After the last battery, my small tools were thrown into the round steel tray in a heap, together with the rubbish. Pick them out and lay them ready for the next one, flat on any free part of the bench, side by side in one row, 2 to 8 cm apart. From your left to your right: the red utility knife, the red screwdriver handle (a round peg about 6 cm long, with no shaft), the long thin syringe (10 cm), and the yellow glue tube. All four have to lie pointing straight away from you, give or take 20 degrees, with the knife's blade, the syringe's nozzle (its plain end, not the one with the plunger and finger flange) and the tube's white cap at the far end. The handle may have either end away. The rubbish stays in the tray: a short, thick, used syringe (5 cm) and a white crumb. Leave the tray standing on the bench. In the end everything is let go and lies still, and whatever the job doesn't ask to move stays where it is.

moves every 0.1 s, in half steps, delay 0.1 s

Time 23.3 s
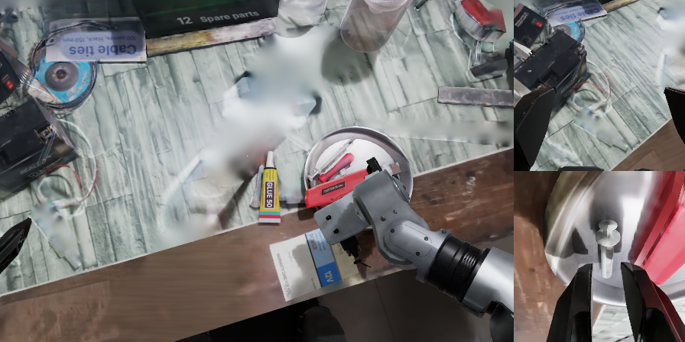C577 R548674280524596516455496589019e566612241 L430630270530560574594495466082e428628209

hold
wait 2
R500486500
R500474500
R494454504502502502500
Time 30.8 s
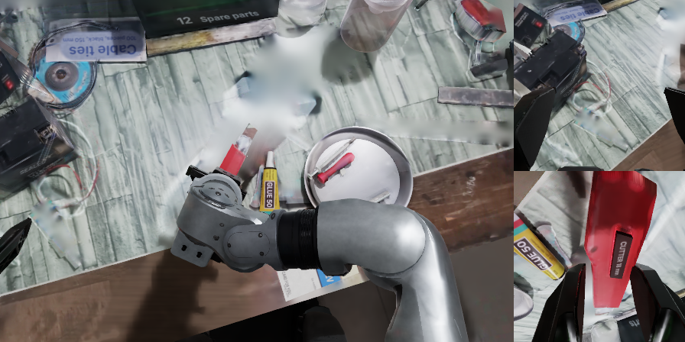C577 R488664283501593536409486539029e531605257 L430630270530560574594495466082e428628209

R428510499508460495490
R428510501508460495490
R434514503508462495490
R442518504508466497490
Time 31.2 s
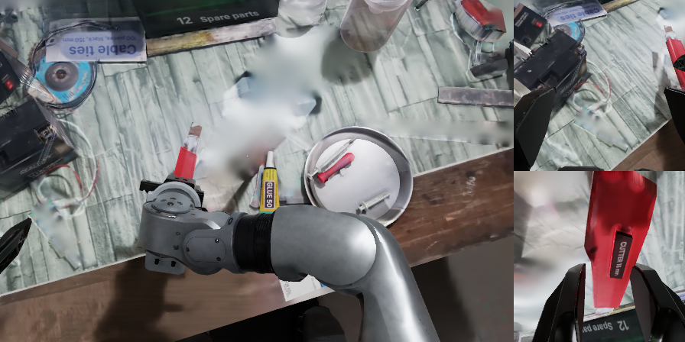C577 R474665282493592539402486514029e521605255 L430630270530560574594495466082e428628209

R468514506506480496490
R478518506506484496490
R478520504506486496490
R482520503504488498490
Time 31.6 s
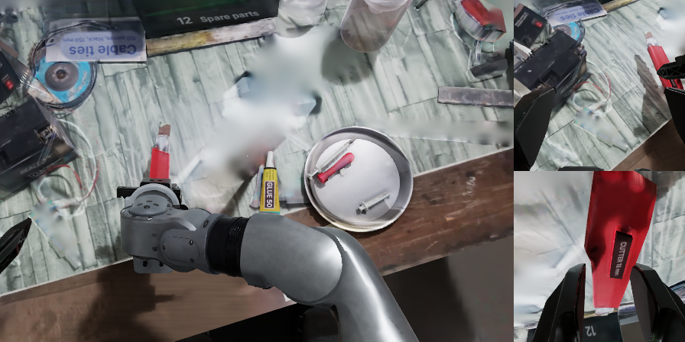C577 R466668282488591540401487500029e515606252 L430630270530560574594495466082e428628209

R494522504502494498490
R500524502502496496490
R498524500502496496490
R500522500
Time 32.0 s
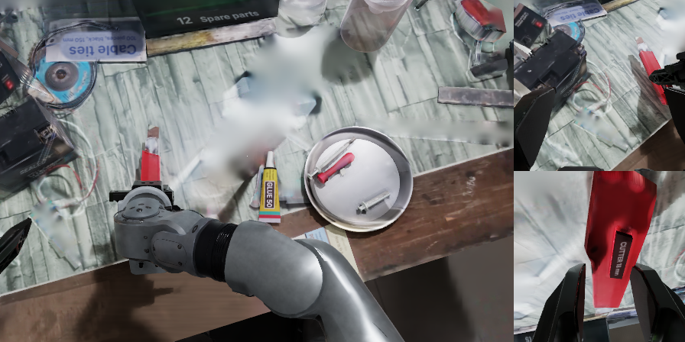C577 R464671282486590540401487496029e511608250 L430630270530560574594495466082e428628209

R506520502
R504518500
R502518500
R502518502
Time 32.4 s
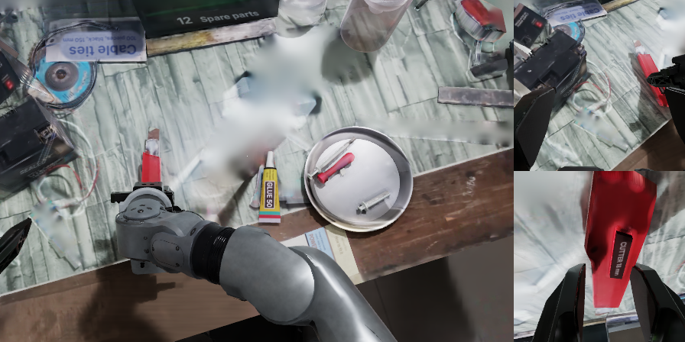C577 R464673282486590540401487495029e510609248 L430630270530560574594495466082e428628209

R502514500502498498516
R504510502502498498516
R504508500502498498511
R506508498
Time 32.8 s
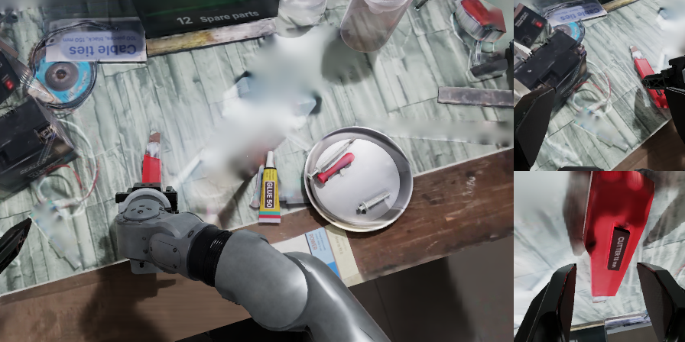C577 R463674282485590541401486495043e509610247 L430630270530560574594495466082e428628209

R504508498
R504506498
R504504498
R500504496
